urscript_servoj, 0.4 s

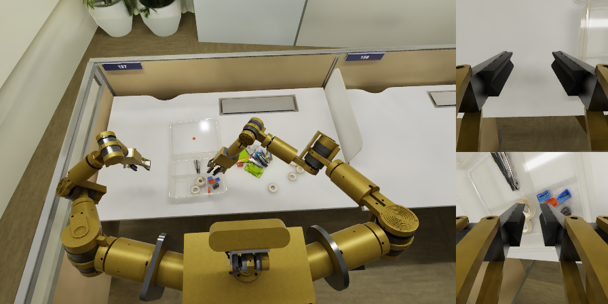R joints -24 97 40 -48 53 81 75, 414 103 111, 4 41 -91, -30 -86 -41, 19. L joints 25 46 -44 -108 -70 117 -65, 432 443 152, 13 -1 -99, -1 -100 1, 51. Camera -86 43 1266, 46 -2 -89, -5 -100 -1
servoj([-0.4173, 1.6936, 0.7046, -0.8335, 0.9317, 1.4053, 1.3021]) # right
rq_move(202) # right
servoj([0.4447, 0.8044, -0.7615, -1.8873, -1.2288, 2.0372, -1.1341]) # left
rq_move(113) # left

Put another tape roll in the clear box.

servoj([-0.4308, 1.6045, 0.6545, -0.9907, 0.9037, 1.5380, 1.4643]) # right
rq_move(203) # right
rq_move(111) # left
